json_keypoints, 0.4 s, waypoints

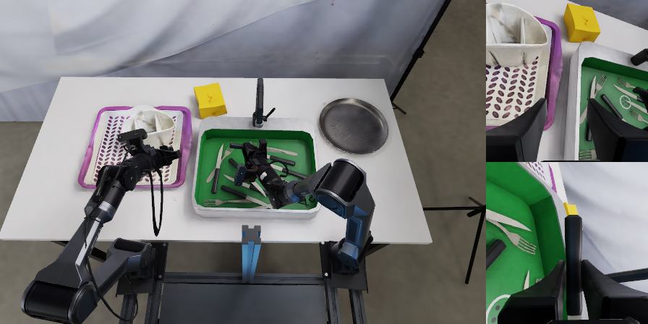R 333 -18 122, 87 42 -26, 38 -22 90, 16. L 269 229 217, 68 -21 -70, 1 -96 29, 43. Camera -170 3 974, 47 -1 -88, -2 -100 0
{"right": {"points": [229.0, -68.1, 153.3, 326.6, -13.7, 106.0, 340.1, -21.7, 138.2]}, "left": {"points": [186.8, 253.3, 301.3, 269.0, 198.5, 226.2, 268.2, 258.7, 207.8]}}

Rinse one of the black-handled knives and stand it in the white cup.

{"right": {"points": [231.7, -40.7, 165.1, 334.7, 6.1, 123.8, 342.9, -1.7, 140.4]}, "left": {"points": [221.1, 222.8, 320.6, 293.6, 161.3, 241.1, 282.0, 215.1, 212.9]}}
